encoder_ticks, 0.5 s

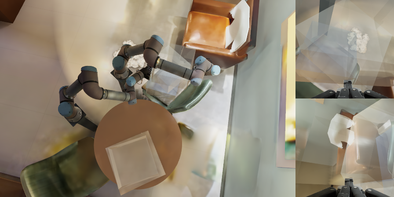R joints 145 -47 93 -202 -57 245, 238 516 199, -2 94 -34, 21 -33 -92, 1. L joints 111 -47 45 -58 -79 -18, 534 704 219, -52 0 -86, -50 81 31, 0. Camera 775 -105 1799, -21 21 -95, 71 70 0
3694,1517,3101,-247,1405,4833,1,3310,1519,2557,1387,1148,1848,0

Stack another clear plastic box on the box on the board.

3548,1348,3310,-246,1532,4672,0,3217,1431,2567,1416,1062,1744,0
